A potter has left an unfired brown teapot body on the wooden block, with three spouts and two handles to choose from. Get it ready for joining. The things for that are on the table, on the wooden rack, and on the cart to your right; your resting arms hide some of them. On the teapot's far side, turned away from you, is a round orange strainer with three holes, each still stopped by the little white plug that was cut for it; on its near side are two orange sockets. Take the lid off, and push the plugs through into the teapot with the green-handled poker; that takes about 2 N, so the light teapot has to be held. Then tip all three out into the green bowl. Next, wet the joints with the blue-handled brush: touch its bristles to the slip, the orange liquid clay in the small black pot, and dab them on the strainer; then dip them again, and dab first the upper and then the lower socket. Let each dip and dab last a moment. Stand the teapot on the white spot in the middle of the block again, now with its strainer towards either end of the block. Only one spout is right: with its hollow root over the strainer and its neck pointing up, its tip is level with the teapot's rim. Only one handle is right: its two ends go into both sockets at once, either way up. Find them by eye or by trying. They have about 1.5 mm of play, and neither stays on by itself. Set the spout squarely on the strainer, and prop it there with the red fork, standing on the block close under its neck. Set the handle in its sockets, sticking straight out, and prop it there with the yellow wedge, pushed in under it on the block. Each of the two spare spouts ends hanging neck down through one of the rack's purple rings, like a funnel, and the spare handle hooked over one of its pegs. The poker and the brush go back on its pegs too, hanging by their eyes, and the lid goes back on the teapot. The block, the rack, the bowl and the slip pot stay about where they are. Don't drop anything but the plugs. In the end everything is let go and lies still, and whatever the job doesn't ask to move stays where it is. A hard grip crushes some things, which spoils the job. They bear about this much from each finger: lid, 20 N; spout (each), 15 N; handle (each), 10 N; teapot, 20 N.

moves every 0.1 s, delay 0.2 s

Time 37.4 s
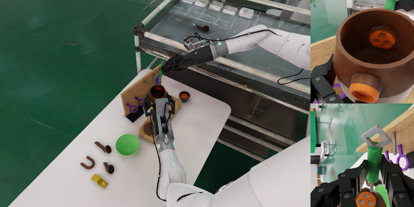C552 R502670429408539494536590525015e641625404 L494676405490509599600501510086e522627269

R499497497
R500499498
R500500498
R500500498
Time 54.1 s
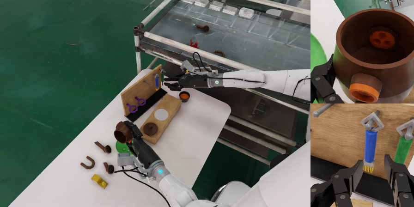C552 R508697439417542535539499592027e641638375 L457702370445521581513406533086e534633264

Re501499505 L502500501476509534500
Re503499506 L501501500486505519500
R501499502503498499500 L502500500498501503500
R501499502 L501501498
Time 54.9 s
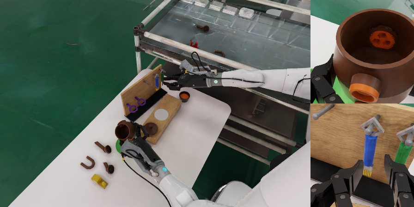C552 R506697439416542535538496593027e640637377 L456701370444520581561445556086e536633264

hold
hold
hold
hold
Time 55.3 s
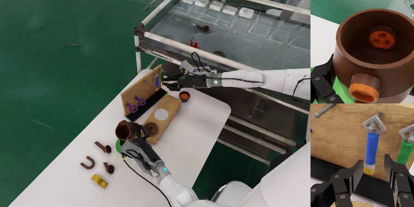C552 R506697439417542535538497593027e640638376 L457701370445520581561445556086e536633264

hold
hold
R498501501
R496502502
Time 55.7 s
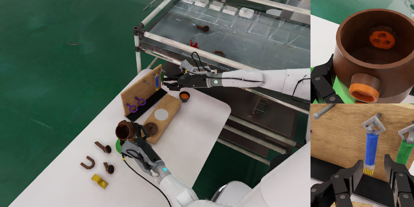C552 R506697439416542535538498593027e640638376 L457701370445520581561444556086e536633264

R491504505
R487505507
R487505508
R489504507
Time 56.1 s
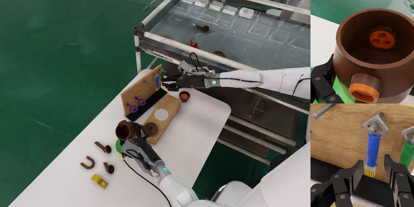C552 R504699439416543535538498593027e638637378 L457701370445520581561444556086e536633264

R492502506
R493502505
R493502505
R494502505
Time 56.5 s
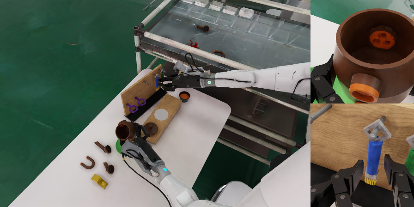C552 R500701441416543535538498593027e634636382 L457701370445520581561444556086e536633264

R495501505
R496501505
R496501505
R498500504500501500492
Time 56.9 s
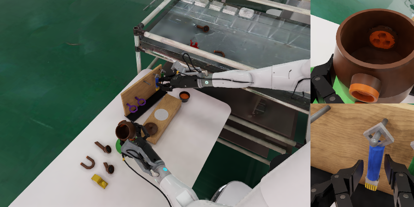C552 R497702442416543535538498593027e631635385 L457701370445520581561444556086e536633264

R500500503500501500492
R500501500500500500484
R500501499500500500486
R500500502500500500489
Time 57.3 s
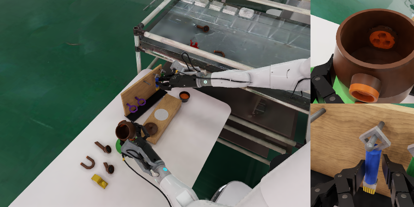C552 R497702443417542535538499592020e630635386 L457701370445520581561444556086e536633264

R500500501500500500491
R500500502501500500493
R500500501500500500493
hold
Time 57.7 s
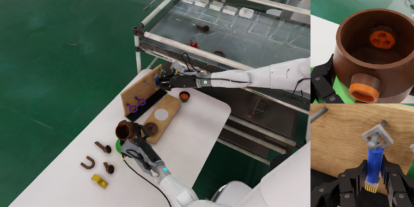C552 R496702443417542535538499592015e630635386 L457701370445520581561444556086e536633264

hold
hold
hold
R500498500 L502499502500501501500
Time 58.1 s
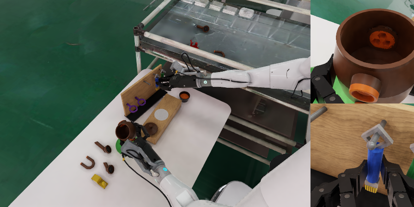C552 R496702443417543535538499592015e630635386 L457701370445520581561444556086e536633264

R500497499 L504498504499502502500
R503497495 L509495510498504504500
R505497490 L514491514498506506500
R509498488 L519489518498508508500
R510498487 L523486521498510509500
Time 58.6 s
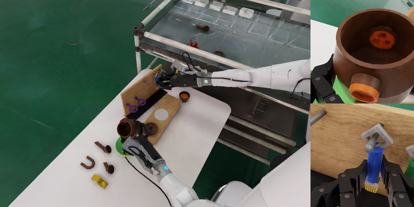C552 R497701443417542535538499592015e631635384 L459698373447519583566448554086e536633264

R507500491 L515488516499507507500
R508500493 L514488515499507507500
R512497494 L520487519498509510500
R512499494500500501490 L519486519498508509500
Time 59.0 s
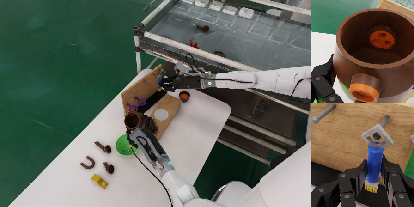C552 R501700439417542535538499592015e635637379 L467694380455516588577457547086e534632264

R519498498500500502490e523497506 L519486519499509509500
R527496502500501503490 L521486520498510510500
R525497504501501502490 L517488517498508509500
R527500503501503502490 L517489516499508508500
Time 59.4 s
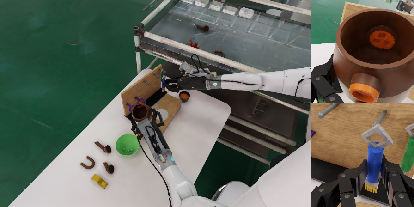C552 R505699437416541535539502592015e640637378 L475688387463513592586467539086e532632264

R533500504502506503490 L518490517498509510500
R533503502502506503490 L517489517499508510500
R531507501502506501490 L516489517499508509500
R533511502502508498490 L518490518499509510500
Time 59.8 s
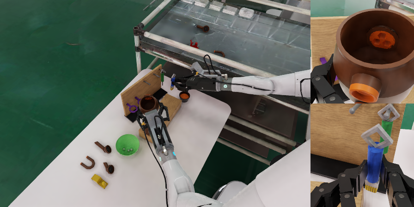C552 R519698439416537541544501590015e651636376 L484682396475510596595482526086e529630265

R526512500500507498490 L513491514499507508500
R518510496498504499490e507500487 L510493511499506507500
R519510500499504497490e508499490 L512494512499506507500
R515512500499503498490 L507495509499505506500
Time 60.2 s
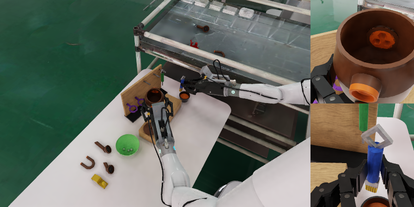C552 R530702440421537548551499586015e655636368 L490678402484508598598492517086e526629267

R508512498497502500490 L504498506499503503500
R504513500e497500506 L501500502
R501511502 L500500501
R499510500
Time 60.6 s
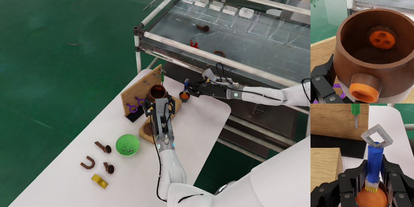C552 R536707440424540550555499584015e657636367 L494676405490508599599500510086e523628269

R499507501
R499506500
R500505500
R500504500
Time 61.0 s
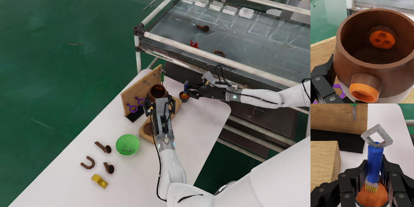C552 R536711440424540551555499584015e655636370 L494676405490509599600500510086e523628269

R499504501
R499503501
R499503500
R499503500e496499509
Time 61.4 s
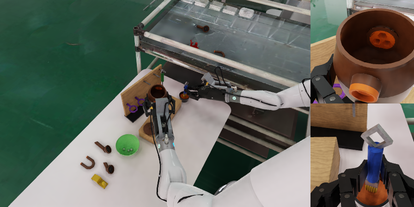C552 R536713440424540551555499584015e654636372 L494676405490509599600500510086e523628269

R499503500e496499509
R501503501
R501503500
R501503500
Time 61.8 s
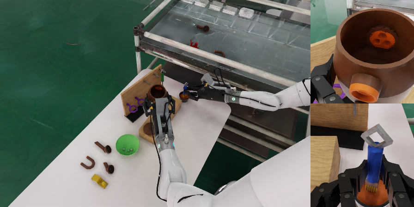C552 R535714440423540551555499584015e653636374 L494676405490509599600500510086e523628269

R501503499
R501503498
R501503498
R501503499
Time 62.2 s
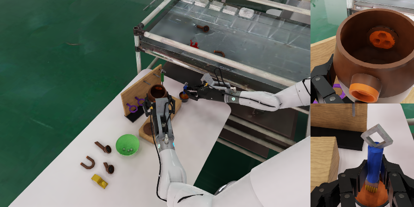C552 R535714440423539551555499584015e653636374 L494676405490509599600500510086e523628269

R501503499
R501503499
R501502499
R501502499
R501502499
R501502499
R501502499
R501502499
R501502499
R501502499
R501498499 L503502500
R501493499 L506505500
R501484499 L515511501
R499475501 L521516501
R496472503499501503490 L524518501
R494475501498500503490 L523517501
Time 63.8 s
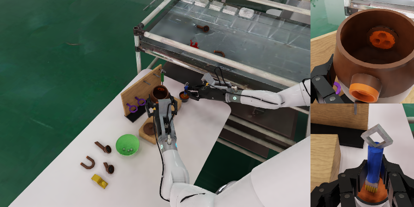C552 R536712439424541550554497584015e656636372 L498679406490509599600501510086e526629270

R489480500495499504490e505498502 L517511501
R485483500492499505490e502498508 L511506501
R480482501489498506490 L503502500
R476479501486498507490
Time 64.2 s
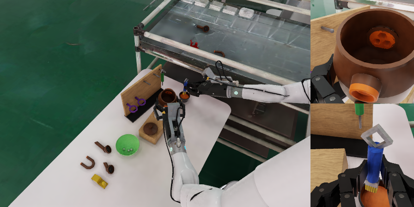C552 R534706438422542547553504585015e658635369 L506684406490509599600500510086e531633273

R474477501485498507490e482506496
R472477500484499507490e482504505
R472479498485499507490e486500519
R475478502486499506490
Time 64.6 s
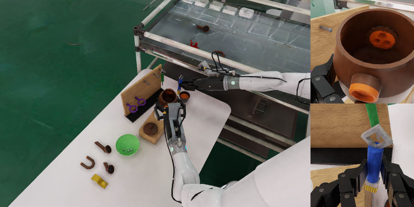C552 R525701436417544534549529582015e654636370 L506685406490509599600500510086e532633273

R478479504484501505490
R480479504484501504490
R482478502484501504490e492493529
R485479503484501503490e496491532
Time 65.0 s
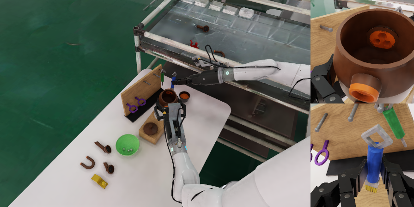C552 R516695434414545523546553571015e649636377 L506685406490509599600500510086e532633273

R490479503485500502490
R492479502484501502490
R496480501483501501490
R498480501484501500490
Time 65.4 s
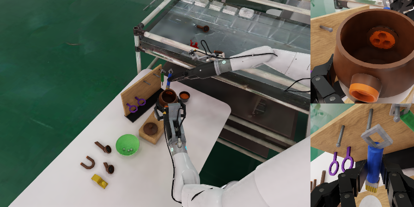C552 R511689432412547511545571553015e646633388 L506685406490509599600500510086e532633273

R501481501486501500490
R502483501489501500490
R503487502492501500490
R500489503496501500490e503493511
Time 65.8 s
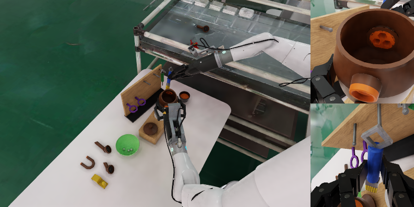C552 R511684429413549500546582534015e645630395 L506685406490509599600500510086e532633273

R500491503496500501490e503493511
R501489503496499502490
R502489503494500501490
R500491503496500501490
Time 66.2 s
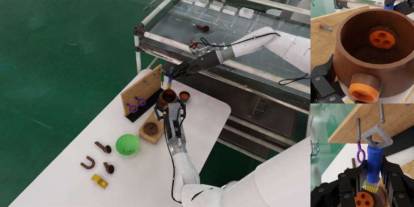C552 R513681428413549495546585526015e645627399 L506685406490509599600500510086e532633273

R499492504498500501490
R500493503498500501490
R499493504
R498494506
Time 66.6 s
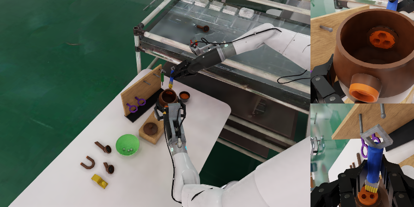C552 R514680427413549491546586520015e645626402 L506685406490509599600500510086e532633273

R497495505
R497495505
R497495505
R497495505
R498496504
R499498502
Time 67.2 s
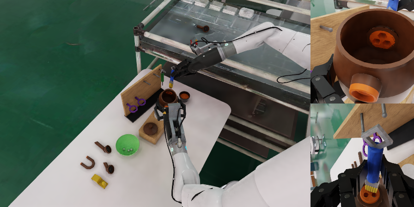C552 R514679427413548490546587520015e645625402 L506685406490509599600500510086e532633273

R499499501
hold
hold
hold
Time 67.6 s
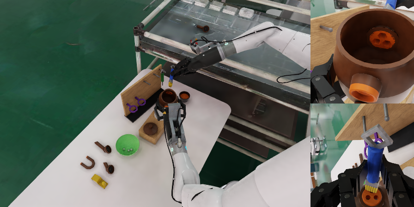C552 R514678428413548491545587520015e645625402 L506685406490509599600500510086e532633273

R500501497
R500502495
R500504492
R499504492
R499504491
R499503492
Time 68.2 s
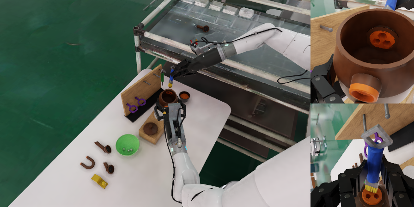C552 R514678426412548491545587520015e646626401 L506685406490509599600500510086e532633273

R499504492
R499503494
R500503494
R500502495
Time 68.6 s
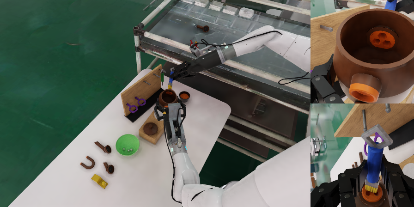C552 R513679424412548492545587520015e646627400 L506685406490509599600500510086e532633273

R500502495
R500502495
R500502495
R500502495
R500501496
R500501496
R500501496
R500501496
R500501497
R500501497
R500501497
R500501497
R500501497
R500501497
R500501497
R500501497
R500501497
R500501497
R501500501
R502498505
R503496512 L499501501500499501500
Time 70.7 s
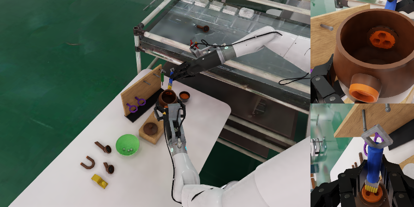C552 R513680424412547492545587520015e646627400 L506685406490509599599500510086e532633273

R503495520 L498503501
R500498518503500499490 L494511500497495501500
R497500514506501499490 L489518499495492501500
R494506506511500499490 L488527496492490499500
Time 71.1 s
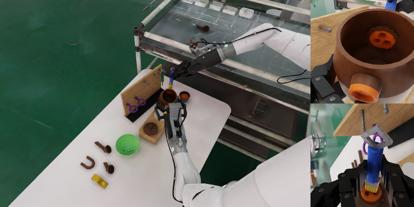C552 R514679426413548490546587521015e645626402 L506685407488509599599502511086e534634274

R492510503514499499490 L486531495491487498500
R492512502517499501490 L489531497490487496500
R493510506519499503490 L491532498489487494500
R498511507518500504490 L492528499490488493500
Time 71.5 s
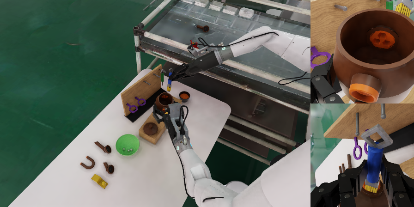C552 R511683426414551495546581535015e645627399 L501695406474519595597504526086e541636271

R500509509518501505490 L496526500490490492500
R503508511518502504490 L498521501492493494500
R505506513518504504490 L499516501494495495500
R508506515519505503490 L500514499496497497500
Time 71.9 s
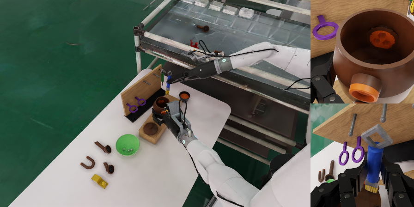C552 R510688427412547505542572555015e647632391 L497704406463533587592503539086e553639271

R511507513518506502490e514503481 L501512499498498498500
R513507514518506499490e513502484 L500513497
R517510517518506497490 L501511498
R516506516518504497490 L501509499
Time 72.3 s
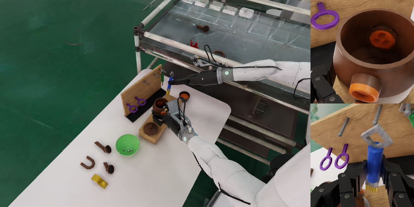C552 R513692430411541522543554572015e652635379 L497709407460538583590501543086e559640275

R517508514514504496490 L501508499
R517507515513504496490e504502486 L501506498
R515506513511504497490 L501505498
R517507512512502496490 L500505498
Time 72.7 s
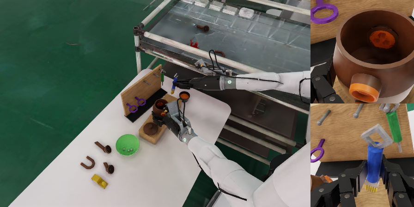C552 R519696433415539535549534580015e655636373 L497711407459539583590501544086e557640276

R519508512512502496490e507498501 L500504498
R524511513513502494490 L501504497499500500514
R527513515512503493490 L501504497499500500511
R525512513511503493490 L501503498499500499508e493499497
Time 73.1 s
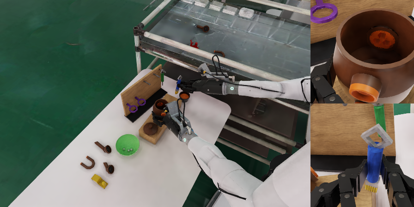C552 R525699435418538542551518584015e656636370 L497711407459539583590501544087e557640276

R522510511509502494490 L500503498e493499498
R516509510506502496490e504499503
R511509510504502497490
R507509511 L502502500
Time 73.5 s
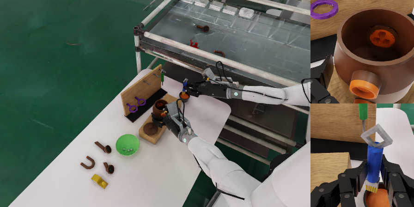C552 R534705437422540548554502584015e658636366 L497712407460539583590500544096e556640276

R504508511 L502501500
R503507510
R502504510
R502502510
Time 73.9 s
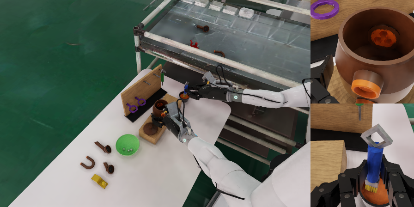C552 R536710437423541549555501584015e657636369 L497712406459540582590501544096e556640276

R502501510e497499513 Le493499499
R503501510e497499513 Le492499499
R503500511 L497499500
R503500510 L498499500
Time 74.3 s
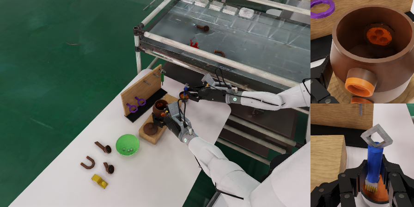C552 R535713437423541549554500584015e655636372 L498712407460540582590501543096e555640275

R502500509
R502501509
R503502508
R503502507
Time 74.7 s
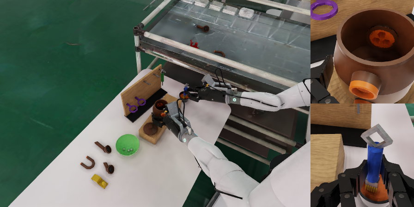C552 R535714438423541550555500584015e654636374 L497712407460540583590500544096e554640275

R504503506
R504503506
R505503506
R505503506
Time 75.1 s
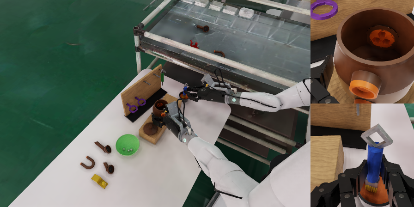C552 R535714438423540550555500584015e653636374 L497712407460540583590501544096e554639275

R505503505
R505503505
R505503505
R505503505
R505503505
R505503505
R505503505
R505503505
R505503505
R505503505
R505503505
R505503505
R505498505 L501499498
R505493505 L503497495
R504484505 L506495490
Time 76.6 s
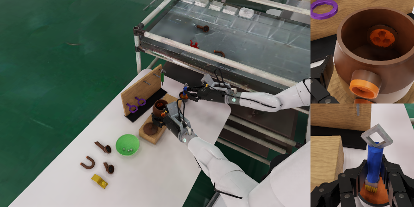C552 R535714438423540550554499584015e654636374 L497712406460540583590501544096e554639275

R501474505 L507494486
R501474505502501501490 L508494484e507498481
R501479503502502500490e507500487 L508494484e506498481
R501486500505502497490 L509493484
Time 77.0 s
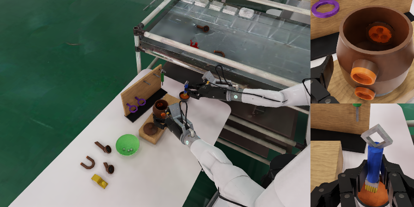C552 R536708438424541550554498584015e658635370 L499709402460540583590502543096e557639270

R500487498507502497490 L509491483
R499491490510501494490 L506488487500501500500
R498490486513500492490 L504486491500503501500
R495491478512499492490 L500480496501505503500
